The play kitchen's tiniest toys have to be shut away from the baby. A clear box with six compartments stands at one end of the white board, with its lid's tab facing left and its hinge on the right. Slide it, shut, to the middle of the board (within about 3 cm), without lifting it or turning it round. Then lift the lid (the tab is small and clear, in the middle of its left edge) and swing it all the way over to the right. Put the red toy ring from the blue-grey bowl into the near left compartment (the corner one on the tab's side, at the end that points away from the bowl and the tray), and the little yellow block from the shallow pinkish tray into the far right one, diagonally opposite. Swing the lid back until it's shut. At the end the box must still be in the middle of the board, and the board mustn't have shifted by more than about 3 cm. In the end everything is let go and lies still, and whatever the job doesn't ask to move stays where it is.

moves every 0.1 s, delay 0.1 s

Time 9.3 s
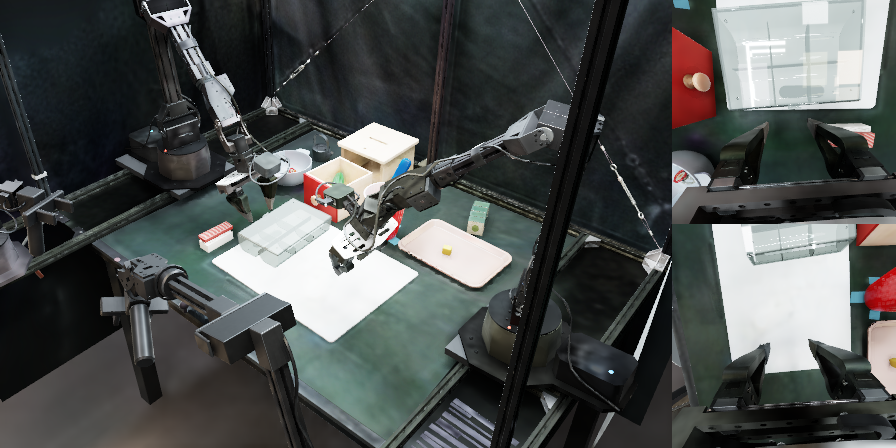C536 R506711503469590531571500571060 L459719560527594477435500424061

L517506492500502500500
L518503492500506500500
L521502491500512500500
L523501489500516501500
L522501486500515501500
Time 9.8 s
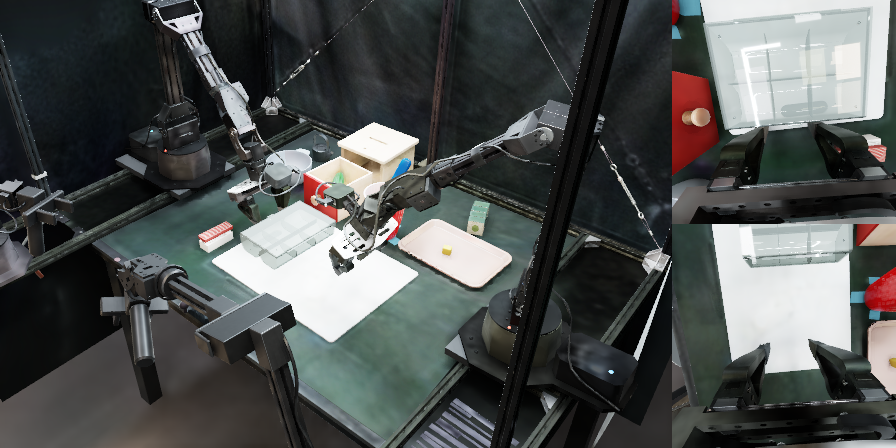C536 R506711503469590531571500571060 L466722554523594475425501433061

L520500483499513501500
L516500479499508501500
L513501477500503501500
L510500475500496501500
L505500473500492500500
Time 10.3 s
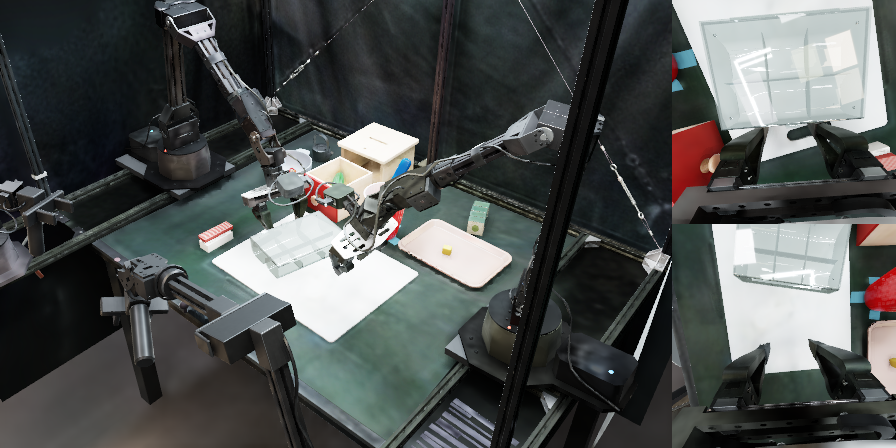C536 R506711503469590531571500571060 L474722545519594472417500444061

L503500473500490500500
L503499474500488499500
L504499478500488499500
L503498481500490499500
L502499489500494499500
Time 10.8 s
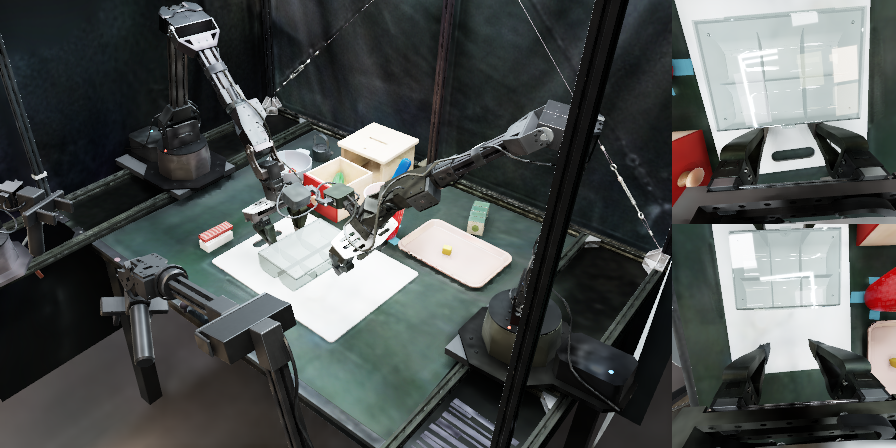C536 R506711503469590531571500571060 L475722535523594475428500431061

L502498495
L497496503495500495500
L493494508490500491500
R498506502501499501500 L492491508486502489500
R497511505502498502500 L494490506484503488500
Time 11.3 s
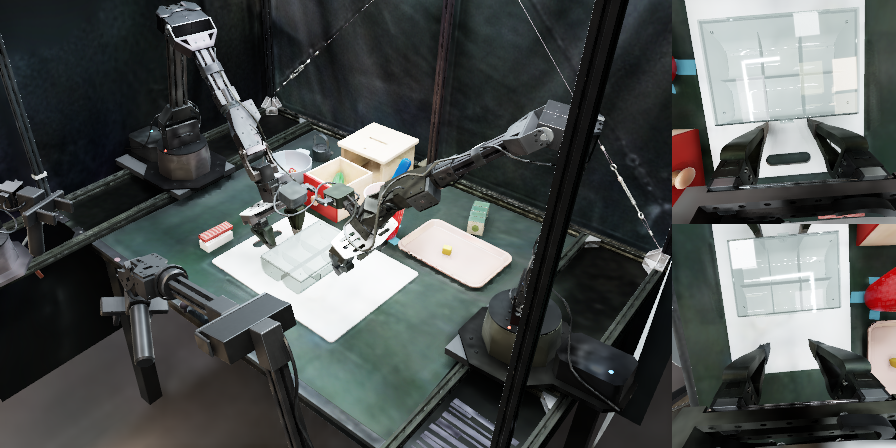C536 R506711503468590531570500571060 L474721534531589467429499429061

R497517506503498503500 L497490505483503488492
R498520507503499502500 L498491505483503488492
R498520508502499502500 L500492507484501487492
R499519507502498501500 L501492508486501488500
R500515506 L501494508489499491500
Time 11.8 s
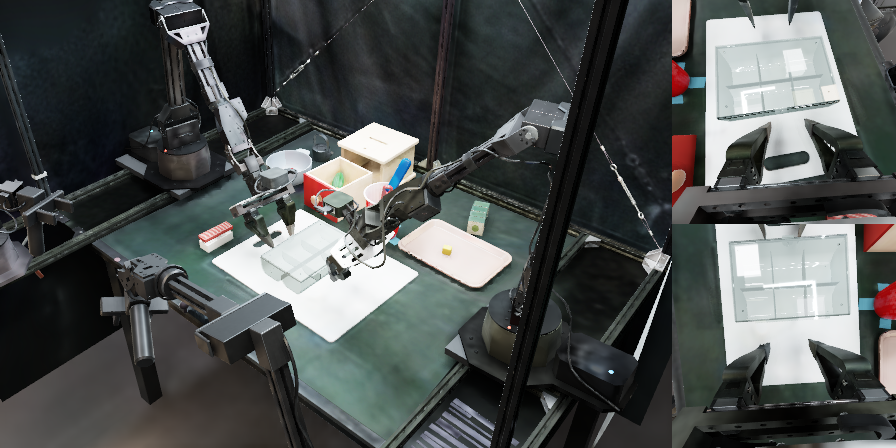C536 R503717506462586534568501573060 L472718534544571445425496435051

R501513505502499500500 L501495508491499492495
R501512505501499501500 L500496507492499492500
R501512504 L500496507493500492500
R501511505501499500500 L499498508494500493500
R502509504 L499500509493500491500
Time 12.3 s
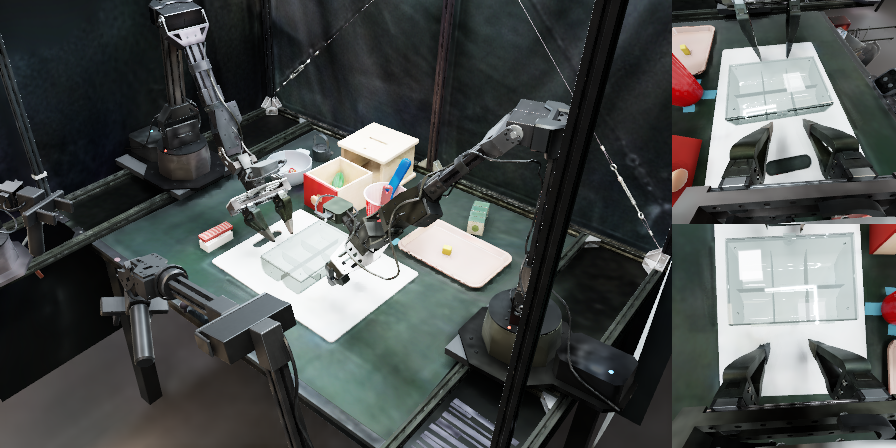C536 R502721507460585535567502574060 L472715534551559437424496436047

R503507502 L499499510492500488500
R504505502 L499500509495499492500
R504505501 L499502508498499497500
R504504502 L498505507
R504504502 L498505506
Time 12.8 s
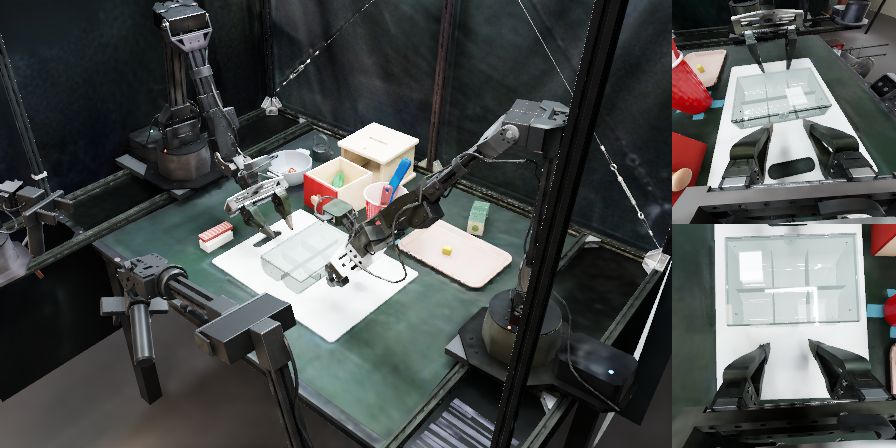C536 R502722507459584535566501575060 L473713535556546431423500436046

R504503501 L498505507
R502502500 L498505507
L499503506
L500502503
hold
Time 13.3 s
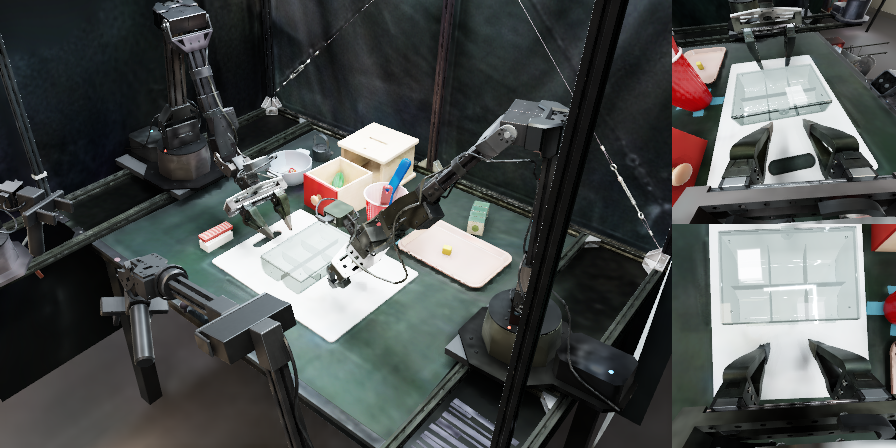C536 R503723508460585535567501574060 L472714537556547432423500436046

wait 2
R497500503 L500500501487489515500
R494500506 L500500501474478530500
R494498505 L500500501467473538500
R493496505 L501499500466472540500
R494496504 L501499500466472540500
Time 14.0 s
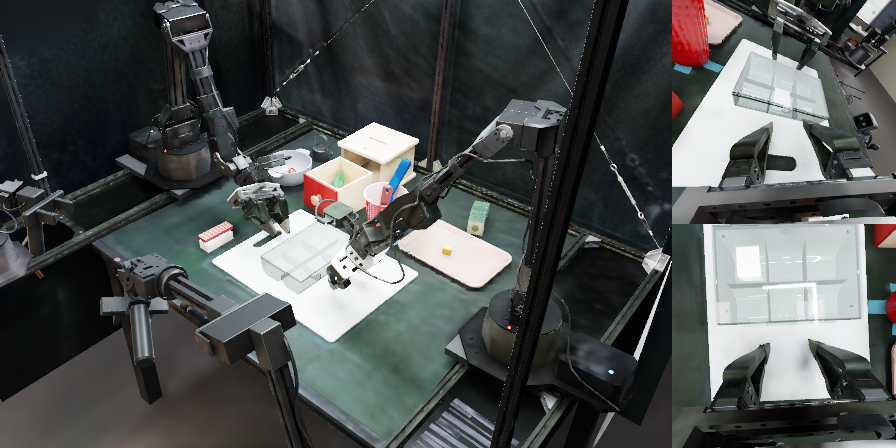C536 R503724508461586534567500574060 L472715537557547432452452427046

R494495504 L500499499466472539500
R494495504 L500498499466473539500
R494495503 L500497499466473539500
R496496502 L508499492479483523500
R498498501 L514500484492494508500
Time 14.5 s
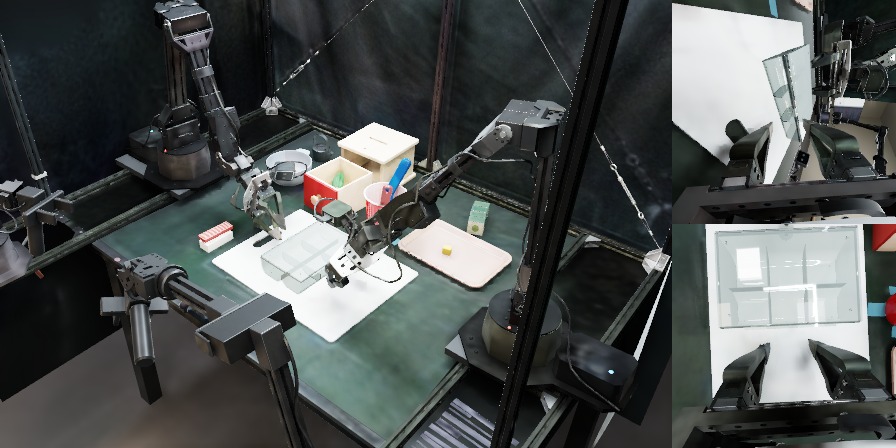C536 R502723509461585535567501574060 L472715537557547433526412460046

R498498501 L517500481
L516500482
L514497485
L512496487
L509493490
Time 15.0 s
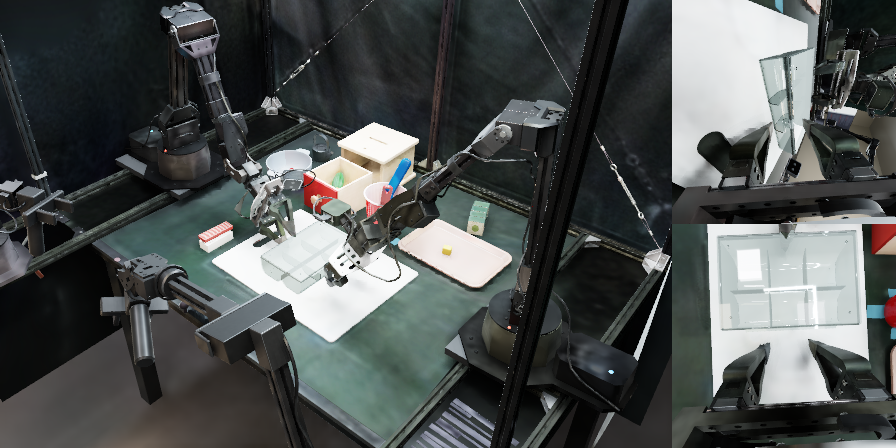C536 R502723509461585535567501574060 L477716531557547433531412464046

L506490493499499499500
L505488495
L504485493
L504483492
L504482492
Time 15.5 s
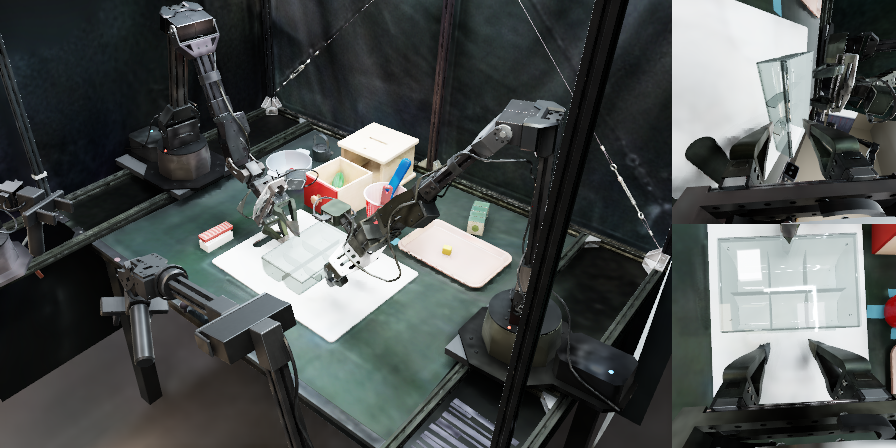C536 R502723509461585535567501574060 L479715531557549434533413464046

L504481492
L504481492
L504484492
L503484492
L503482492
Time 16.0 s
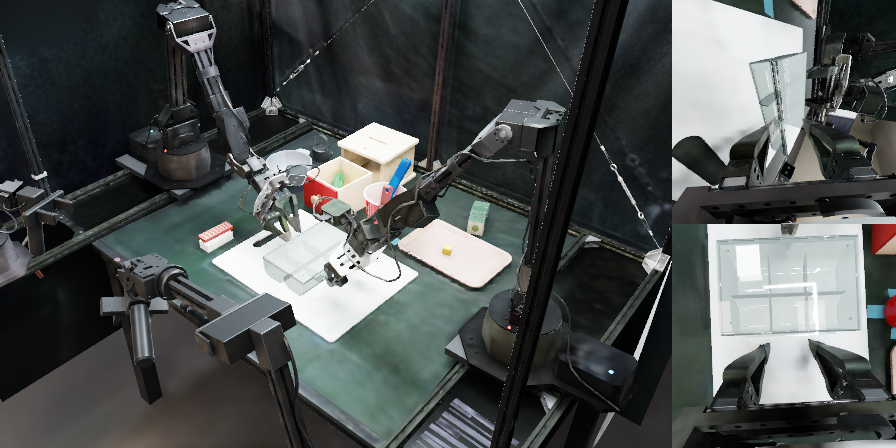C536 R502723509461585535567501574060 L479712530557549434533413464046

L503481492
L503481492
L503484492
L502488493
L502489493
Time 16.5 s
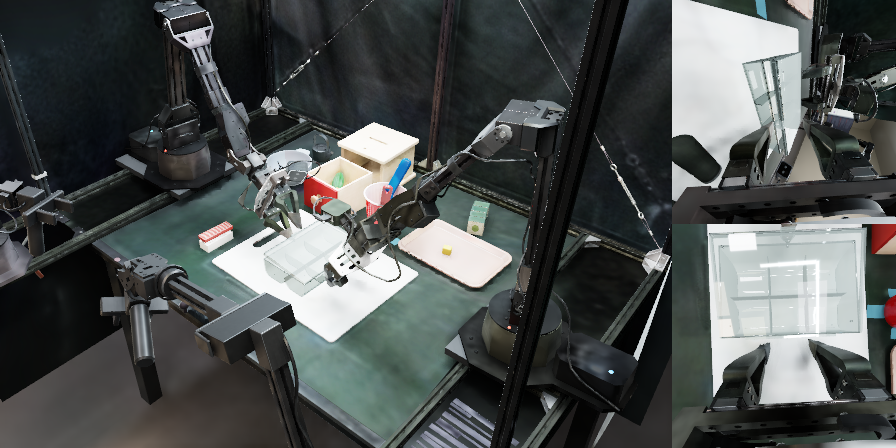C536 R502723509461585535567501574060 L480709530557549434533413464046

L502489493
L502489493
L502489493
L501491495
L501494497
L500498498
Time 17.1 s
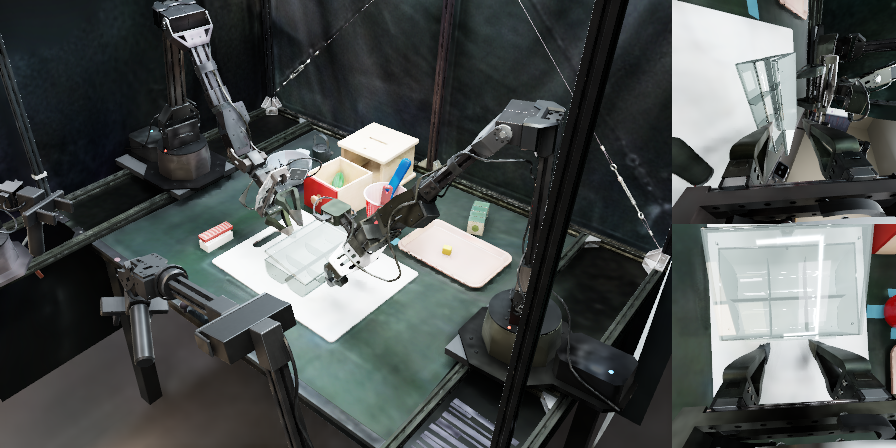C536 R502723509461585535567501574060 L481707528558547433531412465046

L500499498
L499501499
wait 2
L503495497
L506488494
L510482491
